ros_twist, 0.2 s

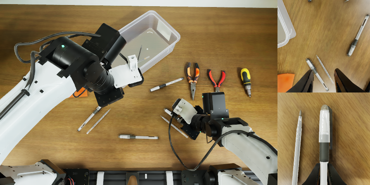R 207 -170 15, 28 38 -88, 81 -59 0, 10. L 243 60 204, 9 -23 -97, -92 -39 1, 26. Camera 39 -1 747, 36 -1 -93, 1 -100 1

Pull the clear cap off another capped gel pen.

right_twist: {linear: {x: 0.009, y: -0.003, z: 0.074}, angular: {x: -0.04, y: 0.02, z: 0.00}}
right_gripper: {position: 0.000}
left_twist: {linear: {x: 0.004, y: -0.032, z: 0.005}, angular: {x: -0.05, y: 0.16, z: 0.11}}
left_gripper: {position: 0.026}
